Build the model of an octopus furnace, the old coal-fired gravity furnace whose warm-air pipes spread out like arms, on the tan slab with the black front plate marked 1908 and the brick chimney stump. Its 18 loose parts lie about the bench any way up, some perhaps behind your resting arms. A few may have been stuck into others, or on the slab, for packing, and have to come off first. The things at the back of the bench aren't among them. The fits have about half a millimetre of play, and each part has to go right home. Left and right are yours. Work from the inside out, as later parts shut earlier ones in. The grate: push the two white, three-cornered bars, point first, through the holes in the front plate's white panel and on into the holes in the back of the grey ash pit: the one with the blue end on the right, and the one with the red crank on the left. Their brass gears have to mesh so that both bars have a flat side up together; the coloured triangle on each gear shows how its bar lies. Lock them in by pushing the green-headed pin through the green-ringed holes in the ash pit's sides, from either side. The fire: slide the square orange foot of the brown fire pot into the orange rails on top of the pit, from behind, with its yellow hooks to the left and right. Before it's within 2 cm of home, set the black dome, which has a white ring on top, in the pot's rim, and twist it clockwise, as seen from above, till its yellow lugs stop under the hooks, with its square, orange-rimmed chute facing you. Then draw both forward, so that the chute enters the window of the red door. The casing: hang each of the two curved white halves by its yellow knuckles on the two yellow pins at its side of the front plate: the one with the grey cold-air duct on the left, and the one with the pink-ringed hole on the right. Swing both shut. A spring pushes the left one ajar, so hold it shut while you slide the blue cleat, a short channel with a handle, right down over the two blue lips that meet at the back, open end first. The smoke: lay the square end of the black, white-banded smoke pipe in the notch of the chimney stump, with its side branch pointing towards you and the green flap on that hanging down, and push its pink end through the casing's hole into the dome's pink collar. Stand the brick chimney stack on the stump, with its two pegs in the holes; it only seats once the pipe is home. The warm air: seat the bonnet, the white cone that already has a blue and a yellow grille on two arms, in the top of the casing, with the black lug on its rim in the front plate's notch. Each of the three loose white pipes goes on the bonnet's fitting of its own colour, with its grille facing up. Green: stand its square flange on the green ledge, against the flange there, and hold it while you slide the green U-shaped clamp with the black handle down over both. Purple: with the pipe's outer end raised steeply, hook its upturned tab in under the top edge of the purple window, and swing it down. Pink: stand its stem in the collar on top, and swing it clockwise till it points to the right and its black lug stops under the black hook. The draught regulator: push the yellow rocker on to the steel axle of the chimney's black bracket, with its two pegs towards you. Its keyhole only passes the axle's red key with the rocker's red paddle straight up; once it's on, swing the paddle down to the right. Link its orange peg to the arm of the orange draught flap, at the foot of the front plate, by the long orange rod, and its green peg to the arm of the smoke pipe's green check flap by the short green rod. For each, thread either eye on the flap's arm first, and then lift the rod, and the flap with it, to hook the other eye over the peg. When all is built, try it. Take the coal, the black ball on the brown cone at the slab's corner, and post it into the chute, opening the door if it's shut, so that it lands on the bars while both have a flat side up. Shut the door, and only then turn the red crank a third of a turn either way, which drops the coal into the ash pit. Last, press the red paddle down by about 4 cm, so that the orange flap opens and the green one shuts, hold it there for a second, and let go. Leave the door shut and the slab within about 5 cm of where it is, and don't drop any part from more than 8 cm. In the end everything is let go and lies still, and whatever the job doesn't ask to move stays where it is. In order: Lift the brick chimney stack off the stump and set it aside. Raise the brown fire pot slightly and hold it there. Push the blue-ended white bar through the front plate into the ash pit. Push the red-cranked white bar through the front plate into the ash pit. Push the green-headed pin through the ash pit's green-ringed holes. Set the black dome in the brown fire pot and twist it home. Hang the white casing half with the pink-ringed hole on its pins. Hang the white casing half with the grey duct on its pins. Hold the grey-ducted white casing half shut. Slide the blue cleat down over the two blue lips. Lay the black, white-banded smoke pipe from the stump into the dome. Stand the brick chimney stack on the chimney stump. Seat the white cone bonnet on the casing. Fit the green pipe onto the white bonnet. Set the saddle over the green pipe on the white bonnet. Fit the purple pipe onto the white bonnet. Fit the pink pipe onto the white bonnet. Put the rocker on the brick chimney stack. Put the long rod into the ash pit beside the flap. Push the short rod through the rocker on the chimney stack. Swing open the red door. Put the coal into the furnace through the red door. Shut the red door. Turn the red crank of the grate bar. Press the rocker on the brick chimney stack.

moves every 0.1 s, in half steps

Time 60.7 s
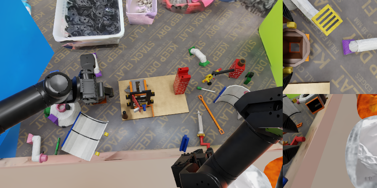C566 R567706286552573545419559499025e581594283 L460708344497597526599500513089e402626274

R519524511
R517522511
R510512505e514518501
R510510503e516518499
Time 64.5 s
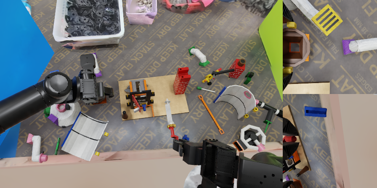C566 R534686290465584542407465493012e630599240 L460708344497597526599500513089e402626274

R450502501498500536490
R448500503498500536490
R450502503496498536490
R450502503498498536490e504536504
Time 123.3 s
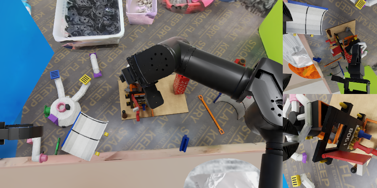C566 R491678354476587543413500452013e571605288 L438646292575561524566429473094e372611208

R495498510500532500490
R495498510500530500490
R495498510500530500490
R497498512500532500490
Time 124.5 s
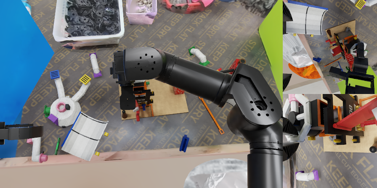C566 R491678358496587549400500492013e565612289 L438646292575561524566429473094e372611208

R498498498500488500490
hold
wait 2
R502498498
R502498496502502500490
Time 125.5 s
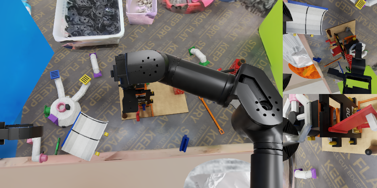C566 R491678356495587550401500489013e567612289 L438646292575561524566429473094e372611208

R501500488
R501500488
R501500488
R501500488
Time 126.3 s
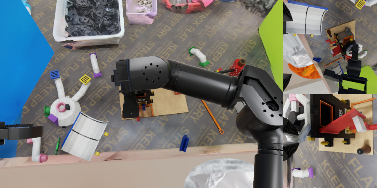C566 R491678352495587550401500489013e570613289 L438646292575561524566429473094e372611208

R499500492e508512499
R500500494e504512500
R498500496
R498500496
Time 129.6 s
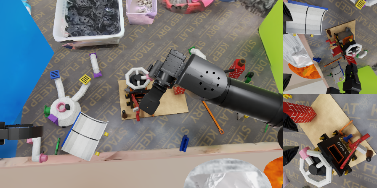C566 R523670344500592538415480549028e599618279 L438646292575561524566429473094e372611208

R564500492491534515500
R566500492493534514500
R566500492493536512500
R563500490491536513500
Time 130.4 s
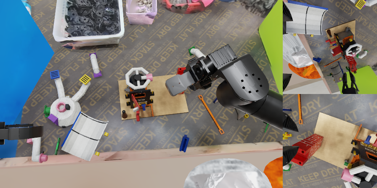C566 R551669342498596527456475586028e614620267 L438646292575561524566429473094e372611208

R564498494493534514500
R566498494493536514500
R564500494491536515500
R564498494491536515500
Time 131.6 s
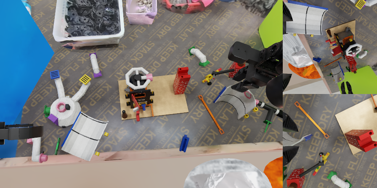C566 R590668339485597517534489593028e626620252 L438646292575561524566429473094e372611208

R536500498496518506500
R536500496495520508500
R544498497495524508500
R524500498496514506500
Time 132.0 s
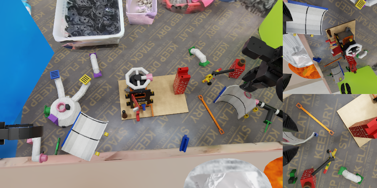C566 R597668338482597516547494588028e627619251 L438646292575561524566429473094e372611208

R520502497498510504500e504490494
R520502497496510504500e504488494
R524498498496512504500
R518498499498510504500
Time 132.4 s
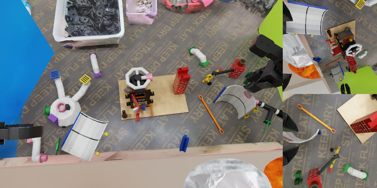C566 R600668338480597515552497585028e628618250 L438646292575561524566429473094e372611208

R514500499498508502500
R512500501498506502500
R510500499498506502500
R510500499498506504500
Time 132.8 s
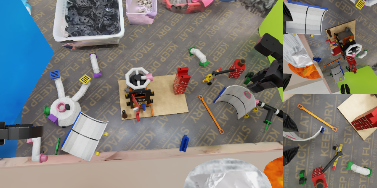C566 R603668338479597515557499582028e628618250 L438646292575561524566429473094e372611208

R510500499498506504500
R508500499
hold
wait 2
R498510500
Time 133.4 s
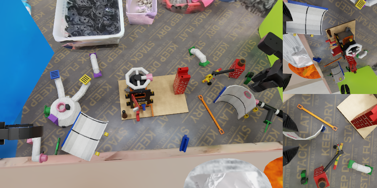C566 R604668338478596515558500581028e628618249 L438646292575561524566429473094e372611208

R496520502
R496528504
R492530504
R492528502
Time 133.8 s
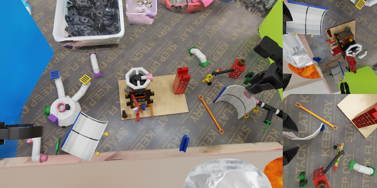C566 R604672338478596515559501581028e628619250 L438646292575561524566429473094e372611208

R494516502
R496512502
R494512504
R494514502
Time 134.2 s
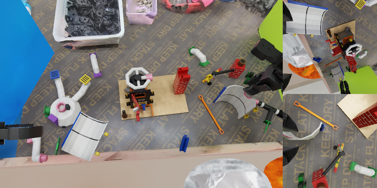C566 R603675338478596515559501581028e628621250 L438646292575561524566429473094e372611208

R494512502
R496512502
R494514504
R496512504
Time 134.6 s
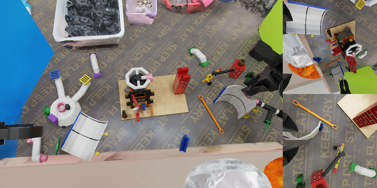C566 R603678339478596515559501581028e627621250 L438646292575561524566429473094e372611208

R496506502500498498472
R498500502500500498472
R496500500500500500480
hold
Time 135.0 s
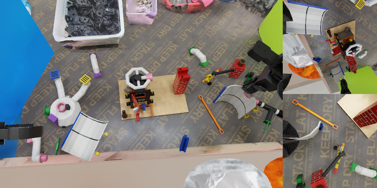C566 R603679339479597515559501581005e627622251 L438646292575561524566429473094e372611208

hold
hold
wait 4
R498474500
R496450500
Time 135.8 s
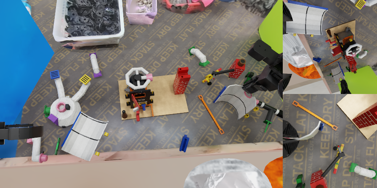C566 R602676339479597515559501581005e627621251 L438646292575561524566429473094e372611208

R484414501502502506496
R474396498503502510496
R468384500505502510496
R464386500505502512496
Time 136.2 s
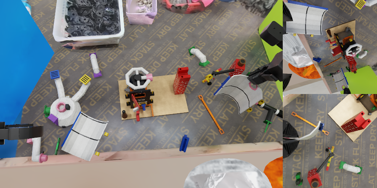C566 R597655338472595516560504580005e626614253 L438646292575561524566429473094e372611208

R454390501505506514496
R450394503505510514496
R435402510505512516496
R425412517505518518496e468450534
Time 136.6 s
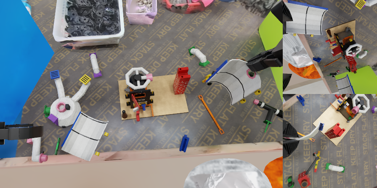C566 R588638339465592521565507576005e623608257 L438646292575561524566429473094e372611208

R425432519503520514496e467426524
R437448520501520508496
R443456520498522506496
R461464514500518506496e468422498
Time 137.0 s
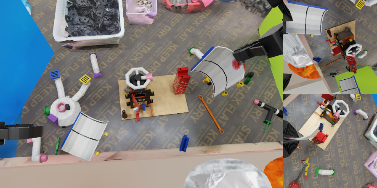C566 R573628342460588525573513567005e616592260 L438646292575561524566429473094e372611208

R453472519498524502496e456426507
R448480527498528500496
R443488526496528498496
R446500527494528496496
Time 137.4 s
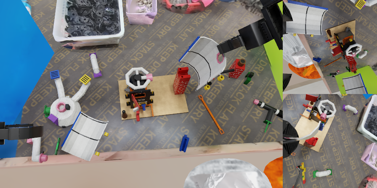C566 R561626346465589530583515554005e606581264 L438646292575561524566429473094e372611208

R446514531494528494496
R452520529494526494496
R462530528494524492496e443464514
R460538529493524488496e437466514
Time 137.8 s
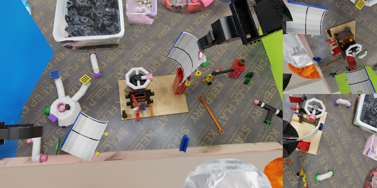C566 R548630352473591531591514538005e595577269 L438646292575561524566429473094e372611208

R462544528493524484496
R481528519495514490496
R485534519498510492496
R477548523496514492496
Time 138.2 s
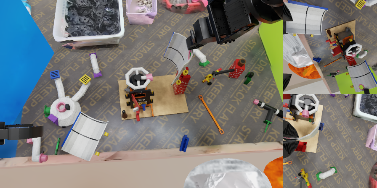C566 R544635356481593531595509529005e586574272 L438646292575561524566429473094e372611208

R465564522493514490496
R483540515496510494496
R489544515496508496496
R485554521498510494496
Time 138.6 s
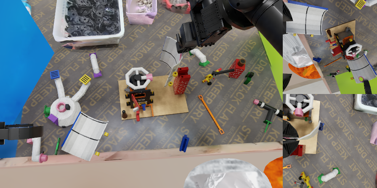C566 R537647360488595529598506520005e579578277 L438646292575561524566429473094e372611208

R477572517496508492496
R489546511498506496496
R489546511498506496496e495540520
R481556511498508494496e490552525
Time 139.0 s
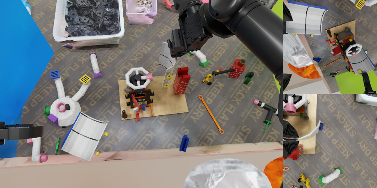C566 R535658363495596528599501515005e574584281 L438646292575561524566429473094e372611208

R466566508496506498496
R474542506496504498496
R478520493
R477510483e522518503
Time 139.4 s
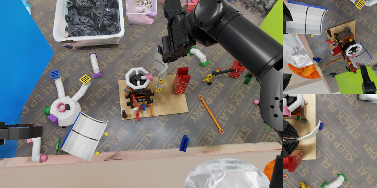C566 R530665363496596526599501512005e571590284 L438646292575561524566429473094e372611208

R477508477e528520502
R473506480
R477504483
R485504489
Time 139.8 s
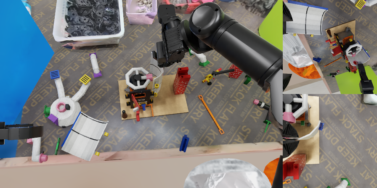C566 R525667359497597526599500513005e575592284 L438646292575561524566429473094e372611208

R490500493e512520503
R490498493e514524505
R485504491
R485504491
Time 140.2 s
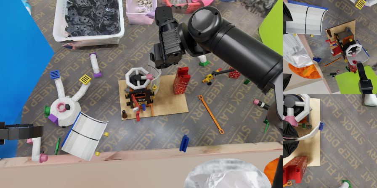C566 R523667358497596526599500513005e577595285 L438646292575561524566429473094e372611208

R492502493
R496500494e506516504
Re504516504
hold
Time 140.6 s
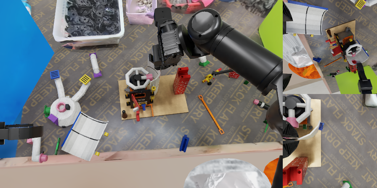C566 R522667357497596526599500512005e578597285 L438646292575561524566429473094e372611208

hold
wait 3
R500504502500502498496
R498510502500504498496
R500510500
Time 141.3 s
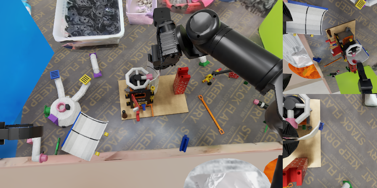C566 R522668357497596526599500511005e578597285 L438646292575561524566429473094e372611208

R502512498e510524503
R502512500500504500496e510530503
R496512498
R498510498
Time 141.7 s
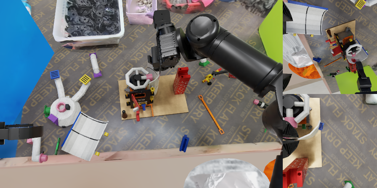C566 R522670357498596526600500510005e579601286 L438646292575561524566429473094e372611208

R500510500
R500512500
R500512500e504526504
R500514500e506530504
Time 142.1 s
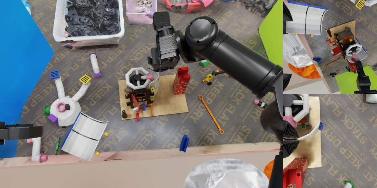C566 R522671357499596527600499510005e579603286 L438646292575561524566429473094e372611208

R498514498
R500510500
R500512500
R500512500
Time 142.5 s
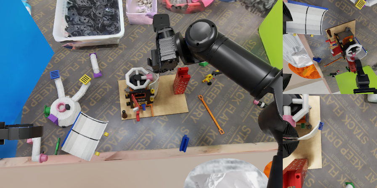C566 R522674357498596526600499510005e580606286 L438646292575561524566429473094e372611208

R500512500
R500514500e504522502
R500514500e504524502
R500508498
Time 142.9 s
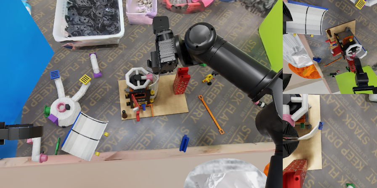C566 R522676357498596526600499510005e580608287 L438646292575561524566429473094e372611208

hold
hold
hold
R494500500500492500496
R486500503500482500496
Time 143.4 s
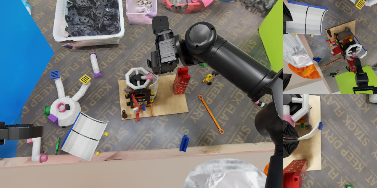C566 R522676357497596526599500511005e580609287 L438646292575561524566429473094e372611208

R482500505500476500496
R480500503500474500496
R482500503500476500496
R484500501500480500496
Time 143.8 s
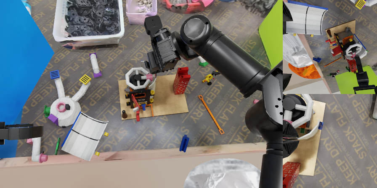C566 R518676358492596526595500530005e573607288 L438646292575561524566429473094e372611208

R486500501500484500496
R488500501498484500496
R486500501498482500496
R486498499500482500496
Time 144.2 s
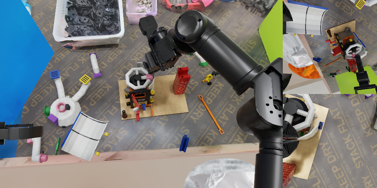C566 R515676358489596524591500542005e568606288 L438646292575561524566429473094e372611208

R492498499500490500496
hold
hold
hold
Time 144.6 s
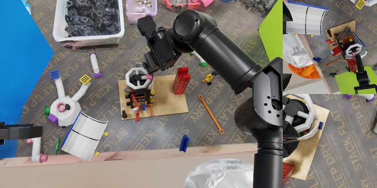C566 R515676358488596524590500544005e567606288 L438646292575561524566429473094e372611208

hold
R498500498500500500514
R498500498500500500508
R500500500500500500506
hold
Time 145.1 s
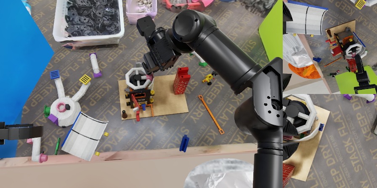C566 R514676357488597523589500545012e567606288 L438646292575561524566429473094e372611208

hold
hold
R502490500
R504480496
R507460492
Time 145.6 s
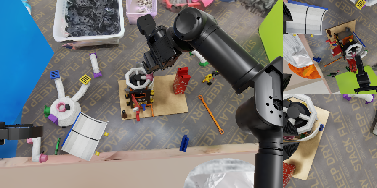C566 R514673357488596523590500544012e568605288 L438646292575561524566429473094e372611208

R509448487
R506464494
R504490500
R504504498
